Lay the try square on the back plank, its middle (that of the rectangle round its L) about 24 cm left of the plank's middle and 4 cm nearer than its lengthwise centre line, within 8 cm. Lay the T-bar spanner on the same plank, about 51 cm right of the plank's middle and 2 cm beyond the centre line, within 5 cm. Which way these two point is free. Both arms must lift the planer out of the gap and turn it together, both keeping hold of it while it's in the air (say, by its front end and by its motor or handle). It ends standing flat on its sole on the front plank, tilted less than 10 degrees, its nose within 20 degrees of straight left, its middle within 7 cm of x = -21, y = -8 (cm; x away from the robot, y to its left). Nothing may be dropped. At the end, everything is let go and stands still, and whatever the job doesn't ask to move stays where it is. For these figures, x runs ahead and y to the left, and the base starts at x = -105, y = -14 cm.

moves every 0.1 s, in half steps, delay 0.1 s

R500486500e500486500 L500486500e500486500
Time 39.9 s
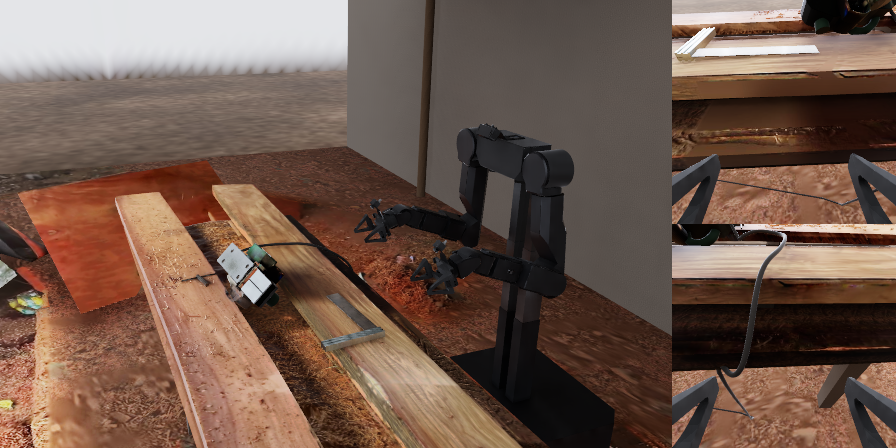C519 R521701777413538468465499594099e625711829 L562698667413534464462502593099e674711699

R499472502e500472500 L501468498e501472498
R499460502e500458500 L501454498e501458498
R500448500e500448500 L500444500e501446498
R500440500e501440498 L500436500e501438498
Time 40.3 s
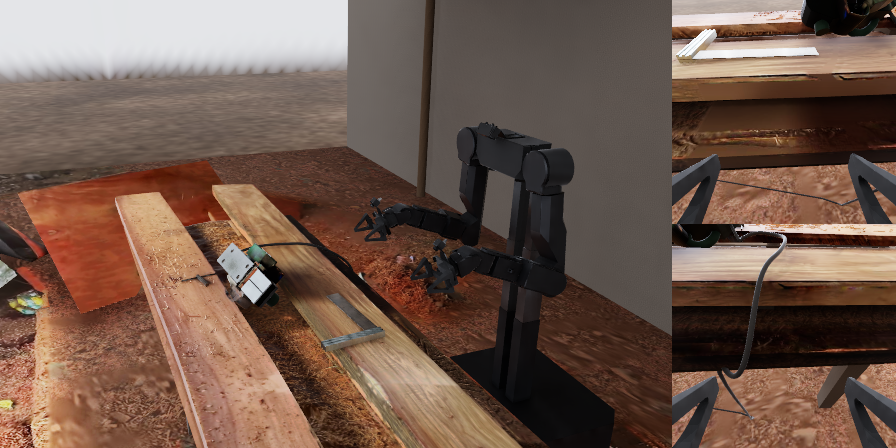C519 R521699777413538468465499594099e625709829 L562696667413534464462502593099e674709699

R500432500e501432498 L500428500e501430498
R498422499e500424500 L500422500e500424500
R498418499e503416499 L500414500e504416501
R497416497e505408498 L498408499e504408501
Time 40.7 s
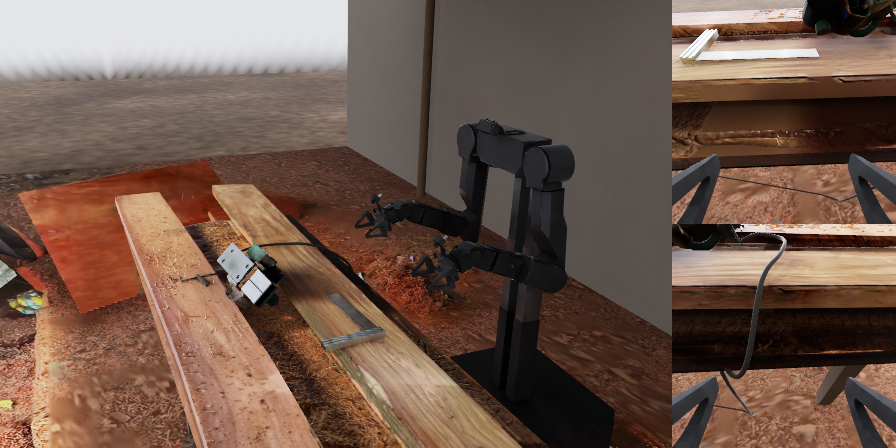C519 R521696778414540468465499594099e625706829 L562693667414536464462502592099e674706699

R497412497e507400498 L497404497496502505500e506400502
R497412497e511392500 L496404499e507392503
R497412497e515384501 L499406497e511384504
R497414497e516378502 L499406497e514378508
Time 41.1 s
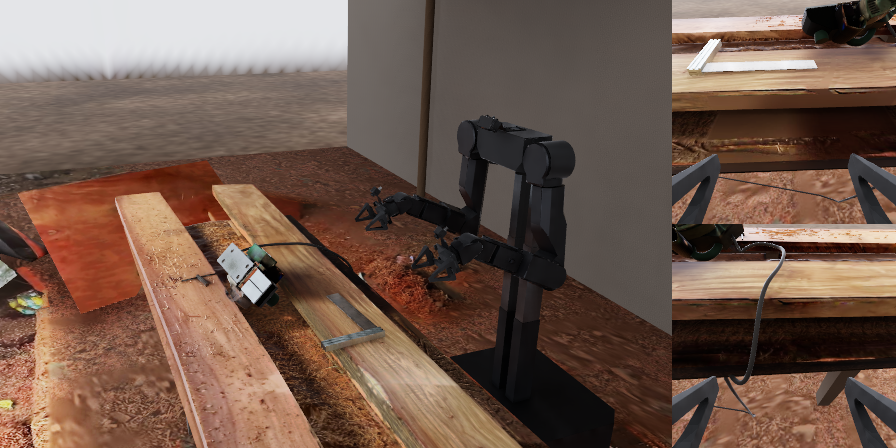C519 R521689778414540469466499594099e624703829 L562686667414536464462502592099e673703698

R497430497e523384502 L498422499e517384511
R499444497e525390503 L496434499e518390513
R499456497e527396502 L498446499e520396514
R501462498e525402501 L498454499e520402514
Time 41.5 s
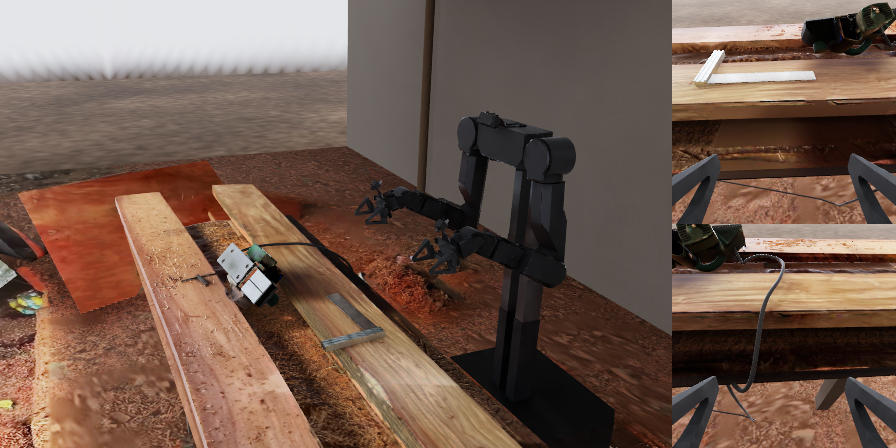C519 R521683778413537469466499594099e623700829 L562681666413534464462502592099e672700697

R499466497e523408500 L501458498e520408514
R500472500e523414500 L501464498e517414513
R503472499e523420500 L501468498e517420513
R502470501e521426501 L502472501e517426513
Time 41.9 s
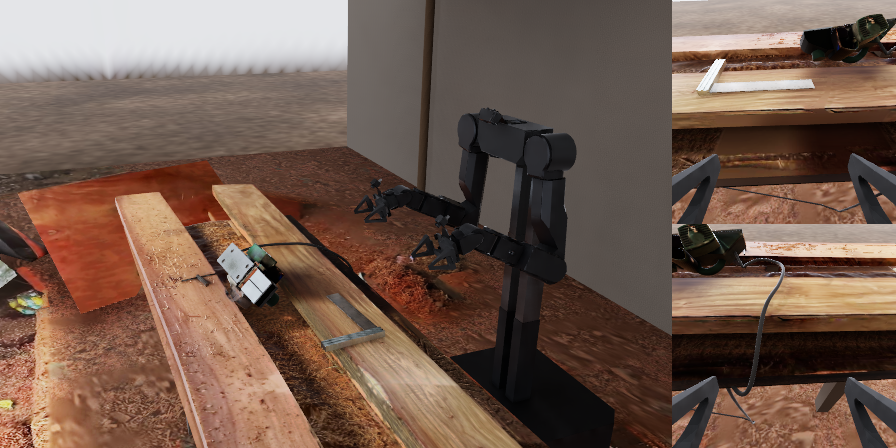C519 R520682778413537468466499594099e623697829 L561678666413532464462502593099e672697698

R500466500e515432499 L502474501e515432512
R500466500e513438499 L502472501e513438511
R499468502e511444500 L502468501e507444509
R499468502e509450499 L500466500e506450507
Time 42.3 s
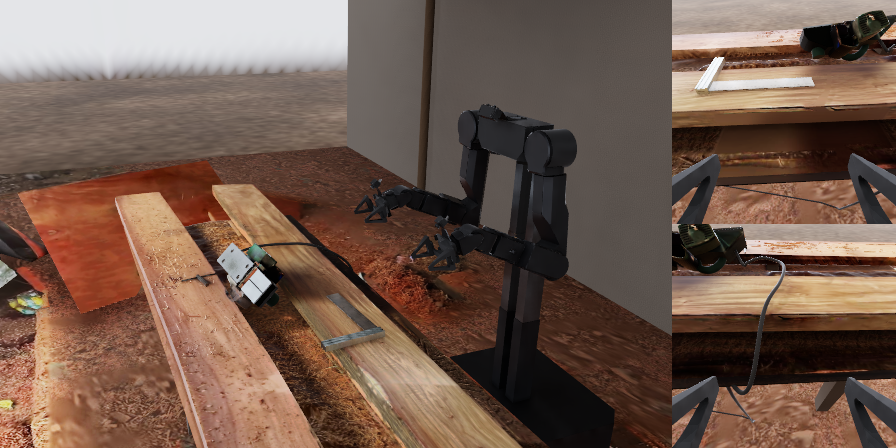C519 R521682777413537468465499594099e624694829 L561678666413533464463503593099e673694698

R500468500e504456500 L500468500e502456505
R501466498e504462500 L499468502e500462504
R500470500e503468499 L499470502e500468504
R500476500e503474497 L499478502e500474504
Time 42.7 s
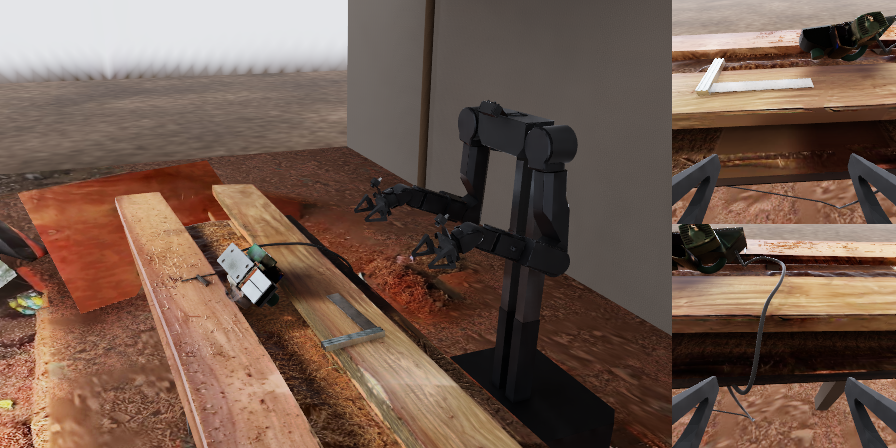C519 R521681777413538468465498594099e625691830 L562677666413534464463503593099e674691698

R500482500e503480499 L499482502e500480504
R500488500 L499490502
R500492500 L499492502
R498494499 L499494502
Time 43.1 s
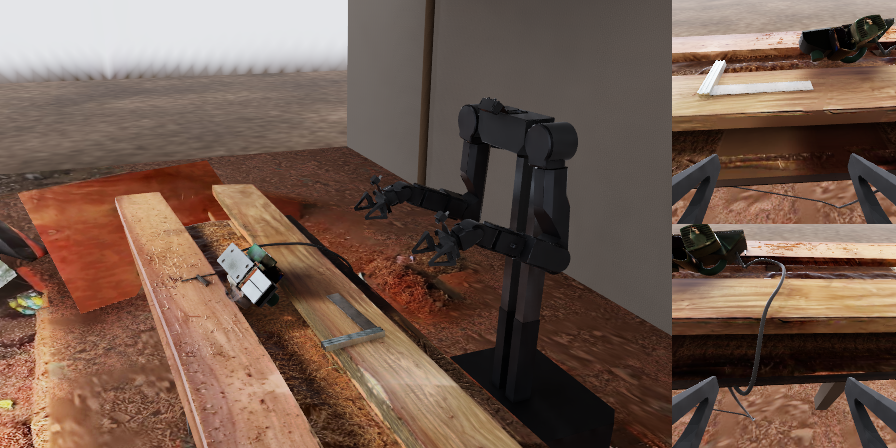C519 R521679778413539468465498594099e625689830 L562675666413534464463503593099e674689698

R498494499 L497494501
R498494499 L499494502
R498494499 L499494502
R500496500 L499494502
L499496502
hold
R503494480496472500500 L536498490496522511500
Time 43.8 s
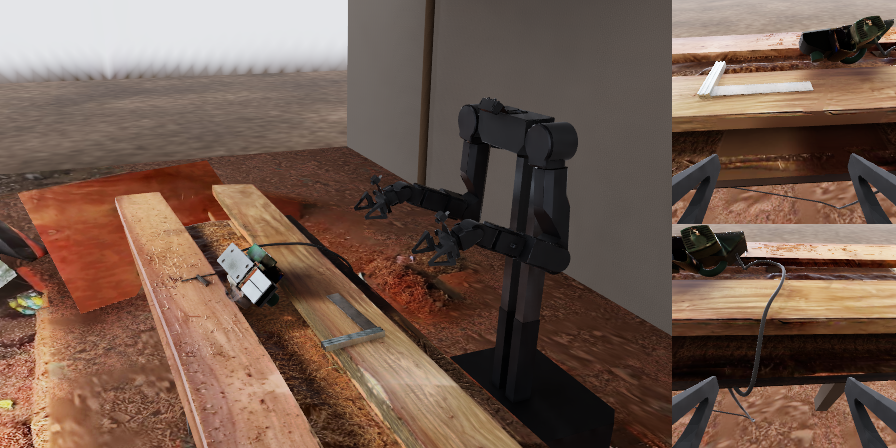C519 R521679777413538468465498594099e624689831 L562675666413534464463503593099e676688697

R509490460490446503500 L574498479490546522500
R499488480502442507491 L620516438480546507492
R498498476505440504491 L620510432487546501492
R494488466506440507490 L608508440494544493491
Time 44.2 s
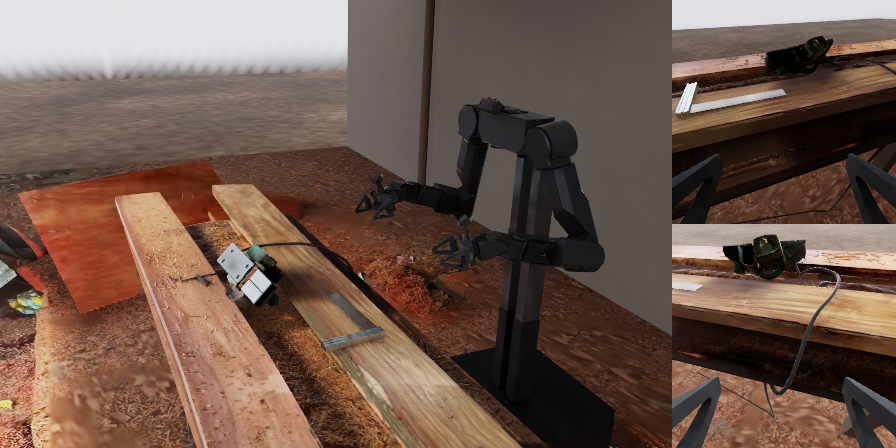C519 R525677769432534435433504574093e618684842 L575674666402519495496503600093e697678683

R496492460510438508500 L609518437499538480500
R495496462516440508492 L609518437504528472493
R494498464521442506495 L607514438506522468495
R497494458523442507492 L608512440506510462493
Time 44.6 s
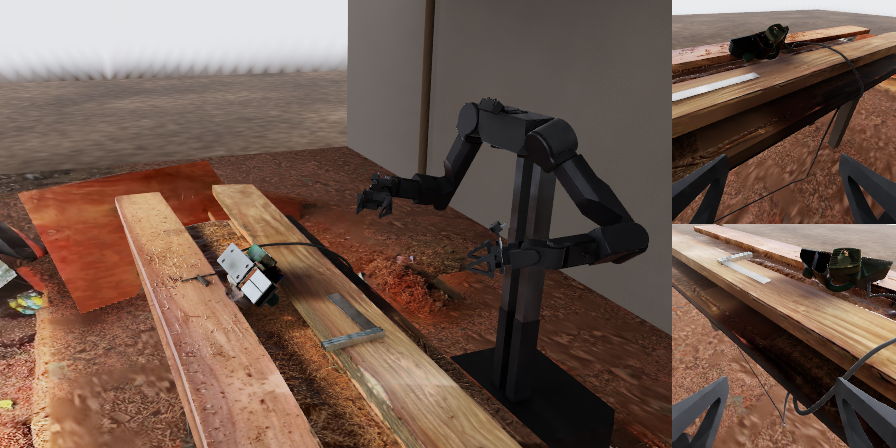C519 R527674759466535413406496535081e598674852 L597675659407528524525497597083e715655665

R495494457527444508494 L607510438506498455495
R496492454531446508491 L607504449504488455493
R494492453537450510494 L604502452503478452495
R496488449541454509490 L598496460497468456493
